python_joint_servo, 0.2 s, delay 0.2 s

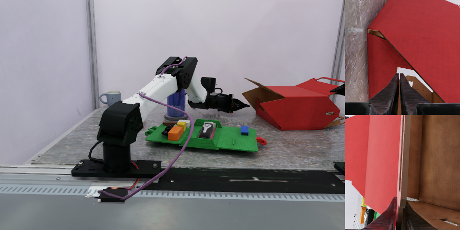R joints -37 108 64 -9 -73 19, 387 -386 139, 71 67 -22, 7 -38 -92, 3. L joints -26 163 122 31 40 -86, 545 -114 45, 39 -91 -14, 10 -11 99, 0. Camera -551 157 300, 96 4 -26, 4 -100 0
right.servo_j([-0.648, 1.892, 1.110, -0.151, -1.282, 0.325])
right.gripper.move(0.003)
left.servo_j([-0.456, 2.851, 2.133, 0.533, 0.696, -1.496])
left.gripper.move(0.000)

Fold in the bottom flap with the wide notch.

right.gripper.move(0.000)
left.servo_j([-0.461, 2.789, 2.101, 0.562, 0.707, -1.487])
